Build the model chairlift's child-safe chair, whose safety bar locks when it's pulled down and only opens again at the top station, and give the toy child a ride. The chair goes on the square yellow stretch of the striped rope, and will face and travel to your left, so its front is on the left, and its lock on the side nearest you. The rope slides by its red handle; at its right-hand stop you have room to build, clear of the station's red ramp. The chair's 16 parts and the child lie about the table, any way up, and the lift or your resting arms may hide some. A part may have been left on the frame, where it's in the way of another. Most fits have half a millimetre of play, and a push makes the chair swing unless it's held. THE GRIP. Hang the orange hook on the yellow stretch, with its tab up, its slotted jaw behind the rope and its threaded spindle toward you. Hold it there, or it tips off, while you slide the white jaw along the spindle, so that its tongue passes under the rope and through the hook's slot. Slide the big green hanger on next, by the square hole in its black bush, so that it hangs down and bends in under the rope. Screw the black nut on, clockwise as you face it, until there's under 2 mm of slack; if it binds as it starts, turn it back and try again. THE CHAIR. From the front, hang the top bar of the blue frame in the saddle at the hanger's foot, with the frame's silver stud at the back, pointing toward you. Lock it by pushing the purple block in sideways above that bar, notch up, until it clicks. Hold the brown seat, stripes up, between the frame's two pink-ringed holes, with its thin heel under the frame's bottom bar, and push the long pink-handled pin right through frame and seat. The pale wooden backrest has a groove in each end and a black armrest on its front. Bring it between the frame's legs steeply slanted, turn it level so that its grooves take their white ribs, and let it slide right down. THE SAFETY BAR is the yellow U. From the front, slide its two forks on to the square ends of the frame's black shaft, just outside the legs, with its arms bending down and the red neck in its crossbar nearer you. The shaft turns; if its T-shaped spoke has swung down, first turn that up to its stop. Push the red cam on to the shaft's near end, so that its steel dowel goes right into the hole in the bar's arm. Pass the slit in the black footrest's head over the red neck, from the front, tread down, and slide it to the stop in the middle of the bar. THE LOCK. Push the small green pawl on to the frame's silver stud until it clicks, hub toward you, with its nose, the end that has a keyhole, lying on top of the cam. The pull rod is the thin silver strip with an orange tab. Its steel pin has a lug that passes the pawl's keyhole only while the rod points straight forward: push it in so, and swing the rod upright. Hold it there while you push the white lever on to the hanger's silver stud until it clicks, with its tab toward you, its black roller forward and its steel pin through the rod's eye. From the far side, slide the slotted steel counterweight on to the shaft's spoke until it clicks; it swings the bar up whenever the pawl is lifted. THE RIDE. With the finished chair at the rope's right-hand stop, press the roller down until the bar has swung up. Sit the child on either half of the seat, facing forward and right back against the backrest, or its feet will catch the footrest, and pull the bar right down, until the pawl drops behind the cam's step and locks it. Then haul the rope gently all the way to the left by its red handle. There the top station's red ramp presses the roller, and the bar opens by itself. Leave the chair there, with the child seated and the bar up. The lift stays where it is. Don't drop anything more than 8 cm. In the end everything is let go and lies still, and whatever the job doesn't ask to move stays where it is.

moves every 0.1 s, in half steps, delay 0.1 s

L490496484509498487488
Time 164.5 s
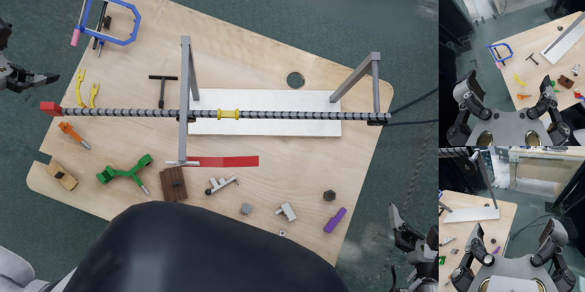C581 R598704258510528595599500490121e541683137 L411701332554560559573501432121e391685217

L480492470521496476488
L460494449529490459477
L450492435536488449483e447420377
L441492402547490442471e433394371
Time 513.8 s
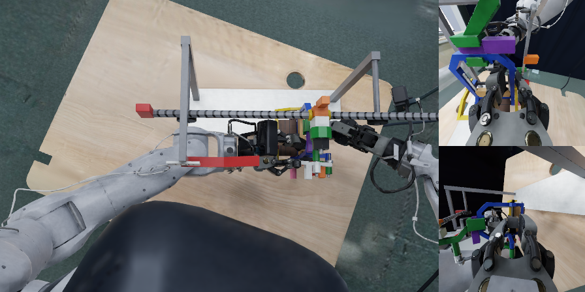C581 R561725299422539550545589502023e604657202 L550720284600498501501501400015e423694244

hold
R500502494499500496490
R499504490500498492490
R498504486501496489490
R499504482501496489490
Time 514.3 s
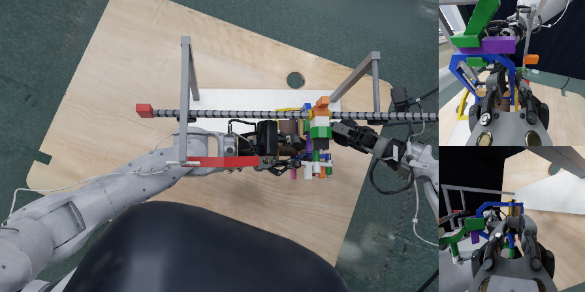C581 R561725298424541550549587503023e605656200 L550720284600498500500501400015e423694244

R499506480501496489490
R496508476499496490490
R495508481498496494490
R493508483497496497490
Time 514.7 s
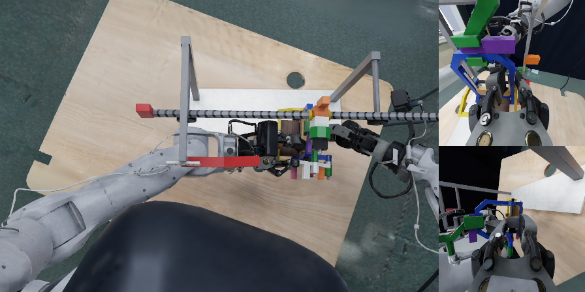C581 R562724297427545551554584504023e606655198 L550720283600498500500501400015e423694244

R492510486
R490510486
R491510488
R491510488
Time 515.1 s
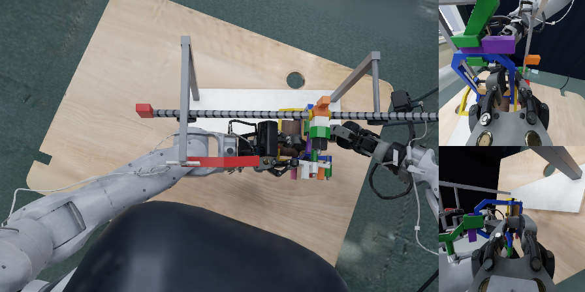C581 R562724297427545551555584504023e606655198 L550720283600498500500501400015e423694244

R491510488
R491510488
R491510488
R491510488
R491510488
R491510488
R491510488
R492508492497496505490
R493508496496496509490
R493506498496498509490
R495504505496500509490
R494502508497502511490
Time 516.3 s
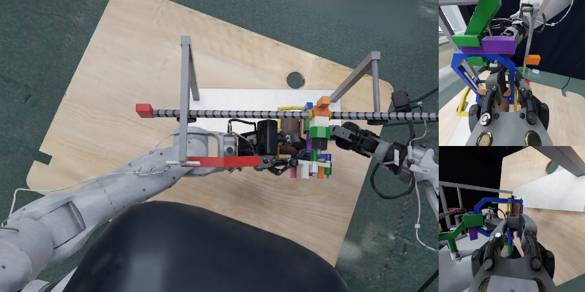C581 R562725297424542550550587502023e605656199 L550720284600498501501501400015e423694244

R495502512499502511490
R496500507500500506490 L501502496
R497500505 L501502496
R497500503 L501502496
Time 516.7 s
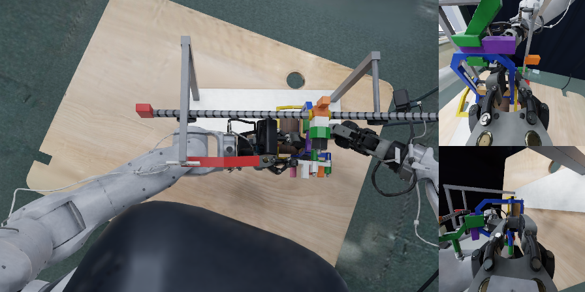C581 R561725298422539550546589501023e605657200 L549720285600498501501501400015e423694244

R497500503 L501502496
R497500503 L501502496
R497500503 L501502496
R497500503 L501500496
R497500503 L501500496
R497500503 L501500496
L501500496
L501500496
L501502496
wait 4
R497498503
R497498503
R498498499
R498500494500502500490
R498500492498504501490
R497500490496506501490
R497498490502500499490
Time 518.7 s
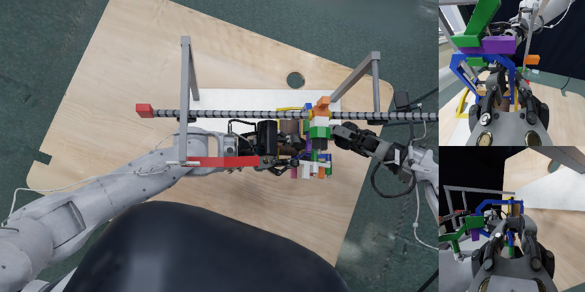C581 R562725297424539552546589499023e605657199 L550720284600498501501501400015e423694244

R497498488506494500490
R495500489502498501490 L497500505
R495502489496502501490 L498500507
R496500491 L498500507
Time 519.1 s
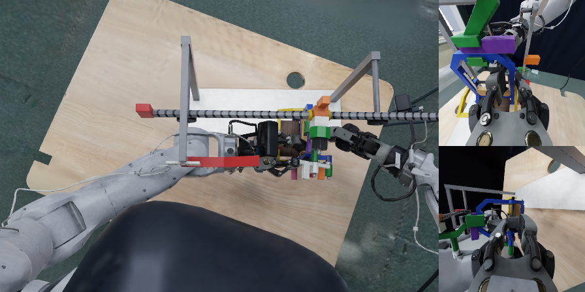C581 R562725296424539553546589500023e605656198 L550720283600498500500501400015e423694244

R494500493 L498500507
R494502493 L498500507
R494502493 L498500507
R494500493 L499500504
R494500493 L499500504
R495502495 L499500504
R495502495 L499500504
R495502495 L499500504
R495502495
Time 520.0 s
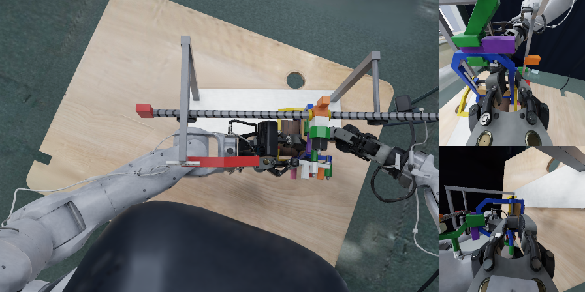C581 R562725295424539553546589500023e606656197 L550720284600498500501501400015e423694244

R495502495
R495502495
R497500497
hold
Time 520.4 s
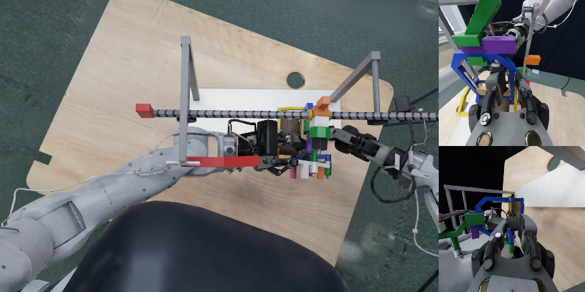C581 R562725295424539552546589500023e606656197 L550720284600498501501501400015e423694244

hold
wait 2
R494502502501496502490 L498500501499496502490
R490502503501492504490 L496500501500492506490
R489504505500490506490 L494500502500490506490
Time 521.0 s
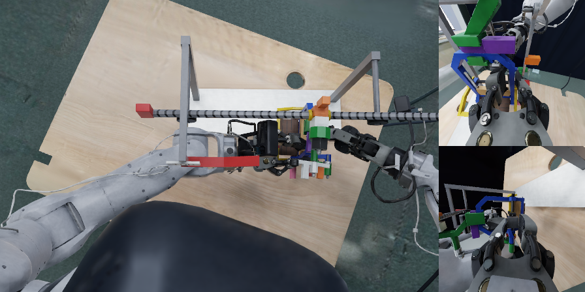C581 R561725295422538550544590501023e605657198 L549720284600500503503501400015e422694243

R491504506500490506490 L494500502499490504490
R493504506501494504526 L497500503501494502514
R497502503500498500526 L499500502500498500512
R501502502500500500521 L500498500500500500510
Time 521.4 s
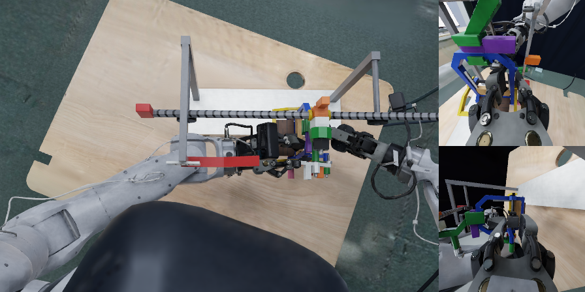C581 R558726295418535546541591503042e603659202 L549721285600503508508501400024e420694240

R508500506499504498505 L499496498
R510498506 L500494500
R510498506 L501494498
R512500505 L501494498
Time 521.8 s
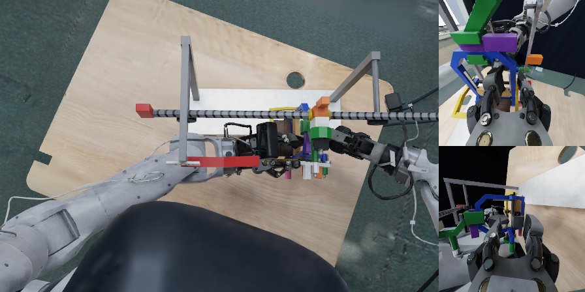C581 R558726295418535546541591503047e603659201 L548721285600503508508501400025e420694240

R512500507 L501494498
R512500507 L501494498
R512500505 L501494498
R510498506 L501494498
R510498506 L501496498
R512500505
R512500507
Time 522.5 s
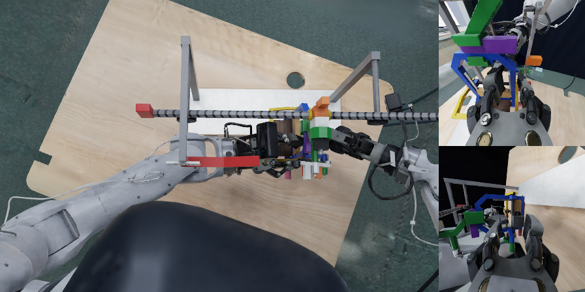C581 R558726295419536546541591503047e603659201 L548721285600503508508501400025e420694240

R512500507
R512500507
R512498505
R510498506
R508498506
R508498506
R508498506
R507498504
R507498504
R507498504
R507500504
R505498503
R505498503
R503498503
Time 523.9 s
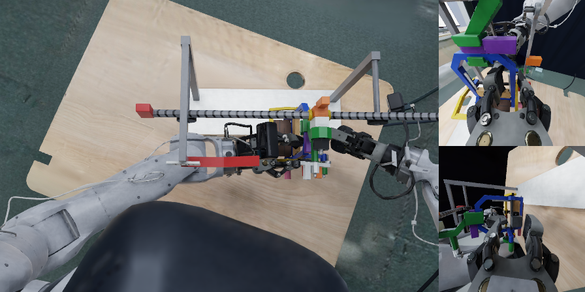C581 R559726295419536546542591503047e603659201 L548721285600503508508501400025e420694240

R505498503
R505498503
R505498503
R505498503
R505498503
R505498503
R502500501
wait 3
Re491526488
Re479550475
Re470564471
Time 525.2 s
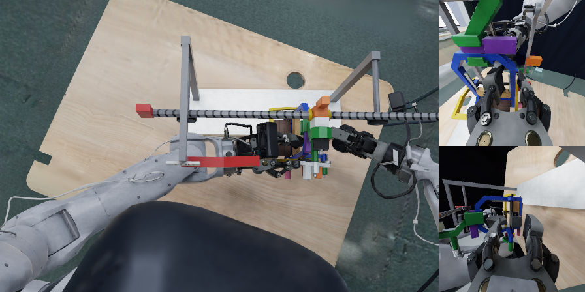C581 R560726295420538546544590503047e602663199 L548721285600503508508501400025e420694240

R494500502e462566475
R494498502e458564482
R494498502e453562487
R494498502e448560493
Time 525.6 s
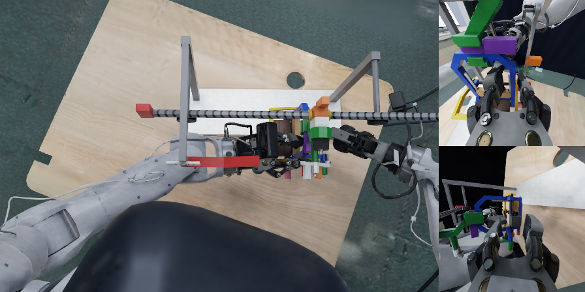C581 R560726295420538546544590502047e594675195 L548721285600503508508501400025e420694240

R492498502e444556498
R493496504502502506500e441552505
R493496504e439548512
R493496504
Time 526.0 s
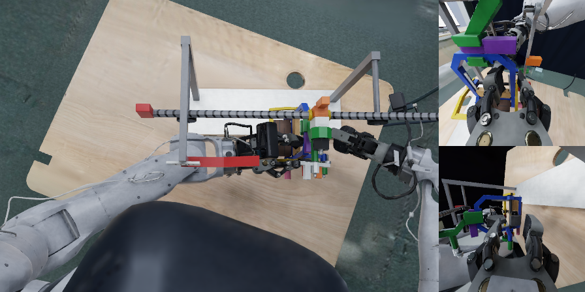C581 R560726295420538546543590502047e586684194 L548721285600503508507501400025e420694240

R493496504
hold
hold
hold
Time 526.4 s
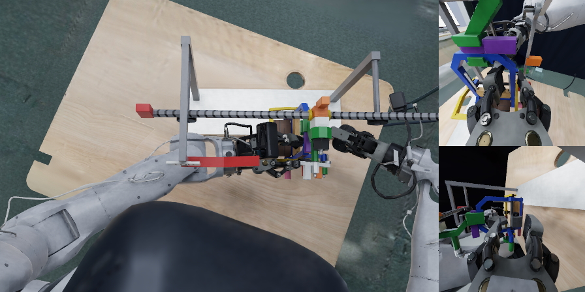C581 R559726296419536547542591502047e583686194 L548721285600503508507501400025e419694240

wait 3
R518492489 L479500499
R536484480 L456500499
R561498465501496487500 L440506509501498504500
R573516454502492475500e556458471 L437506521503498505500
R588542442500486454495e567446464 L438504531504498507500
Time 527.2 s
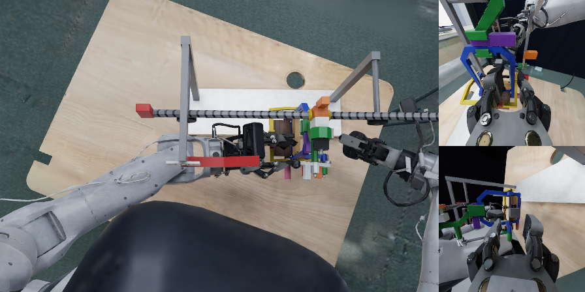C581 R568725290420540545547588505047e587683191 L539721285600504507507502400025e412693240

R600564430498482438495 L437506537504496507500
R606550431502482435490 L437512537504494507500e463490493
R610534432502482437492 L436520533504492507500e466490488
R570486422511470439486e553422418 L445546510503486503500
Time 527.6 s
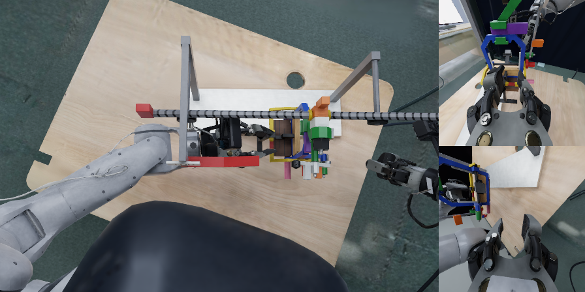C581 R589736276441572537580559513037e597671181 L527723291599508511510504401025e405691238

R525444413520460441490e555394393 L454568489500482500500
R477414428530450449486 L461592454494484502500
R444400453537444461490 L468596432493486504500
R424396477538442463485 L447582417498504523513
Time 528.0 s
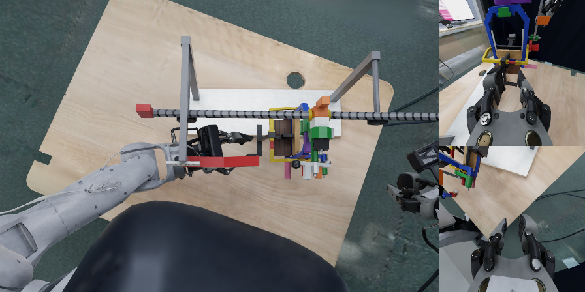C581 R587720266456581539585522549020e605653166 L519737285597508523523504403025e399690232

R419402484535446460489 L425560412500518541513
R412402496529452461485 L407528423507528552515
R411406499520458460491 L404512424508536556508
R407406508509456454500 L402500435511538557512
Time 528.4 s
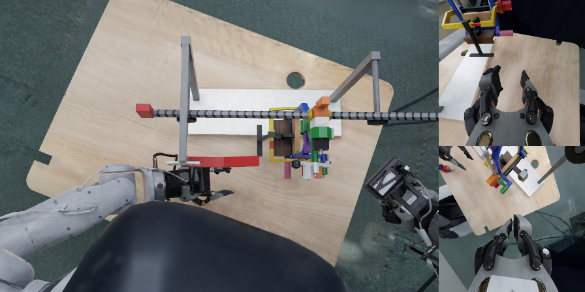C581 R572702264466584542565489575000e608641164 L503747268591541505501510401043e386682229

R403402515499454451500 L406496440511538557509
R398400523491450440500e515534692 L410494441511536557508
R397394525485444427500e531364736 L411496445511536557500e465460515
R393404526484440424500e514278751 L413496444510534555500e478474512
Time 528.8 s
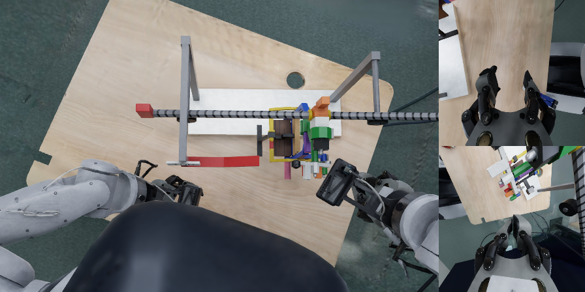C581 R557691266476591533546480587000e608651179 L483748254564576487469510405054e374672233

R381406527484434415500e480242772 L418498447512530555500
R386428532492436422500e464252749 L429504448511524549500
R399450539500440430500e449268716 L444506453511518541500
R439484535502456437500e448298663 L460506465510512530500e508506514
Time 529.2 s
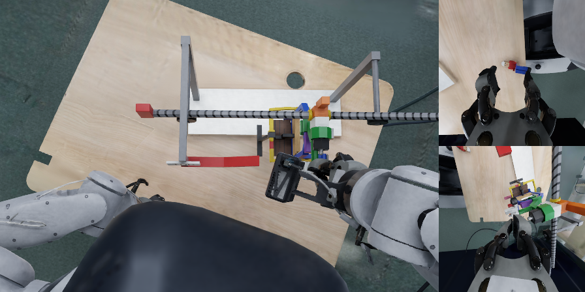C581 R537682271480594527520477595000e608637202 L467750244529595486451502413054e373670234

R475514531503472450500e452342608 L472504472508508523500e507504519
R501516520503488466500e467402554 L483504490505506513500
R510506508501496487500
L501500504
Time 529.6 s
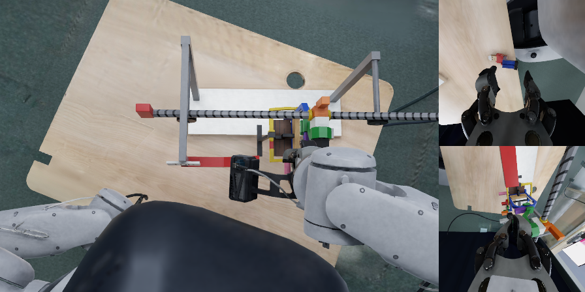C581 R534684275498596527503473596000e603619218 L463750240519597488448500415054e374671236

hold
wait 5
R498504499
R498510499499498498500
R495514497e491474506
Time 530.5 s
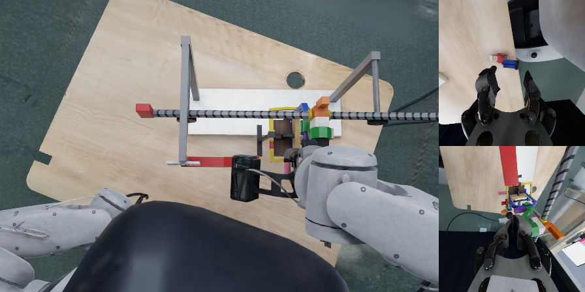C581 R534685275498596527503473596000e603617218 L463750241519597488448500415054e374671236

R495516495498496499500e489466507
R500512500
R498512501
R494512500
